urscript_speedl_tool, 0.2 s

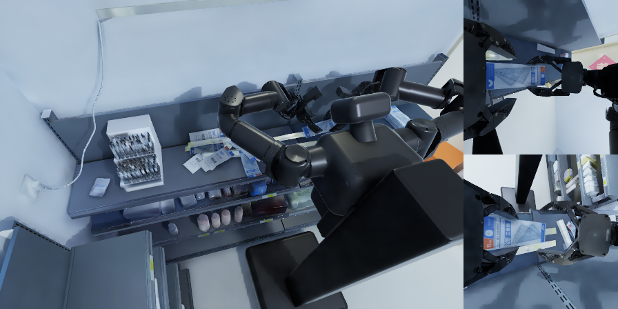R 496 874 850, -46 88 -5, -11 0 99, 76. L 443 863 839, 76 65 2, 7 -5 -100, 103. Camera 1027, 0 80 60, 100 0 0

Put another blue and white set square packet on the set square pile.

speedl(in_tool([-0.079, 0.014, -0.171, 0.02, 0.00, -0.01]), a=5) # right
rq_move(101) # right
speedl(in_tool([0.098, 0.022, -0.163, -0.02, -0.01, -0.02]), a=5) # left
rq_move(0) # left
